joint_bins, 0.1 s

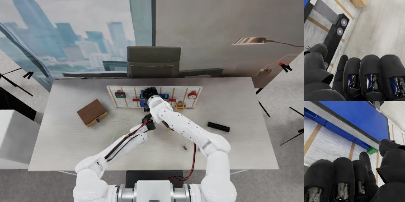R joints -44 -70 33 -98 -61 24 50, 533 35 258, 6 35 -94, -100 2 -6, 26, tips -19 -130 192, -9 -162 192, -19 -118 105, -9 -115 98, 5 -116 88. L joints -115 66 151 -88 -90 6 55, 504 -2 78, 86 -52 3, 5 2 -100, 31, tips -22 135 201, -15 169 194, -13 122 113, 1 121 103, 13 122 91. Camera 22 -5 1233, 45 1 -89, -2 -100 -2

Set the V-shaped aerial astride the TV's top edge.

127 137 134 120 138 119 127 82 128 128 128 128 128 128 128 128 128 128 128 128 128 128 128 129 119 131 114 133 129 133 91 128 128 128 128 128 128 128 128 128 128 128 128 128 128 128
